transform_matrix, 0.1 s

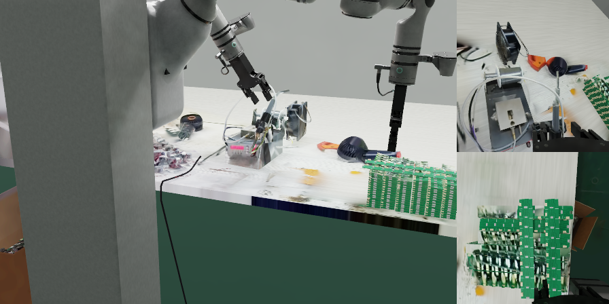R 219 -542 154, 0 5 -100, -100 -8 0, 43. L 362 -173 205, 30 -44 -85, -40 -87 31, 47. Camera -978 -641 487, 88 37 -30, 39 -92 0
right matrix: 0.082 -0.997 -0.002 0.219 -0.995 -0.082 0.053 -0.542 -0.053 -0.002 -0.999 0.154; gripper: 0.043
left matrix: 0.867 -0.395 0.304 0.362 -0.242 -0.866 -0.437 -0.173 0.436 0.305 -0.847 0.205; gripper: 0.047

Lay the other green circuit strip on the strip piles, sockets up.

right matrix: 0.083 -0.997 -0.004 0.218 -0.995 -0.083 0.050 -0.543 -0.050 -0.001 -0.999 0.185
left matrix: 0.867 -0.392 0.308 0.367 -0.236 -0.867 -0.439 -0.138 0.439 0.308 -0.844 0.226; gripper: 0.048
